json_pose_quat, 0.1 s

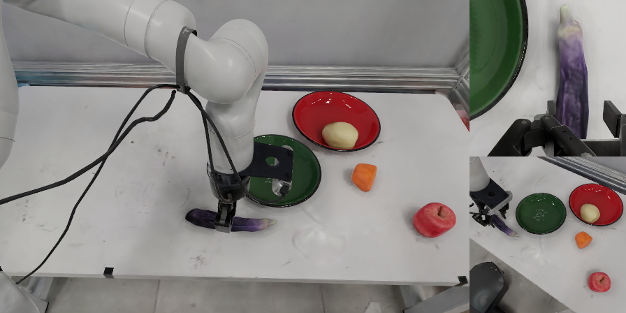R 359 -19 51, -1 1 -100, -94 -35 1, 54. Camera 98 -184 637, 54 32 -78, 52 -86 1
{"arm": {"position": [0.359, -0.019, 0.051], "rotation": [0.000, 0.821, -0.570, -0.006], "gripper": 0.054}}

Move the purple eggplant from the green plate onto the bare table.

{"arm": {"position": [0.363, -0.020, 0.106], "rotation": [-0.001, 0.821, -0.570, 0.004], "gripper": 0.087}}
